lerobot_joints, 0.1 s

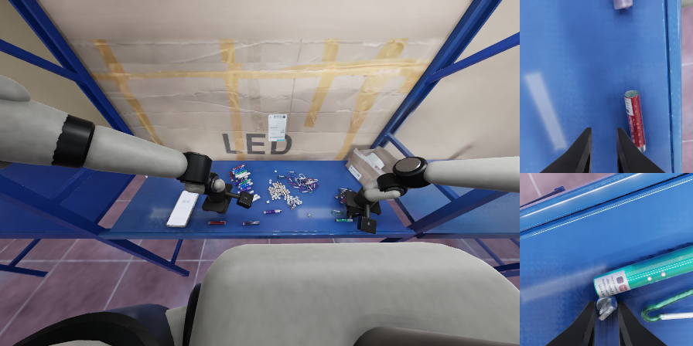R joints -67 74 -93 -105 -48 -32 -40, 328 -291 15, -1 0 -100, 33 94 0, 14. L joints -97 54 -118 -119 22 31 -35, 325 187 65, 0 0 -100, -98 19 0, 15. Torso joints 686. Base. Camera 67 59 532, 68 -1 -73, -1 -100 0
{"right_j1.pos": -67.5, "right_j2.pos": 74.1, "right_j3.pos": -93.2, "right_j4.pos": -104.8, "right_j5.pos": -48.0, "right_j6.pos": -31.9, "right_j7.pos": -39.5, "right_grip.pos": 16, "left_j1.pos": -97.1, "left_j2.pos": 54.3, "left_j3.pos": -117.7, "left_j4.pos": -118.5, "left_j5.pos": 22.1, "left_j6.pos": 30.8, "left_j7.pos": -35.2, "left_grip.pos": 17, "t1.pos": 685.6, "forward.pos": 0.0, "left.pos": 0.0, "turn_left.pos": 0.0}

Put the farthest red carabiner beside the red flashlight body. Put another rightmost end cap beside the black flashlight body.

{"right_j1.pos": -67.4, "right_j2.pos": 74.0, "right_j3.pos": -93.2, "right_j4.pos": -104.8, "right_j5.pos": -48.0, "right_j6.pos": -31.6, "right_j7.pos": -39.5, "right_grip.pos": 23, "left_j1.pos": -95.5, "left_j2.pos": 50.4, "left_j3.pos": -114.1, "left_j4.pos": -116.8, "left_j5.pos": 18.7, "left_j6.pos": 29.5, "left_j7.pos": -38.3, "left_grip.pos": 16, "t1.pos": 685.6, "forward.pos": 0.0, "left.pos": 0.0, "turn_left.pos": 0.0}
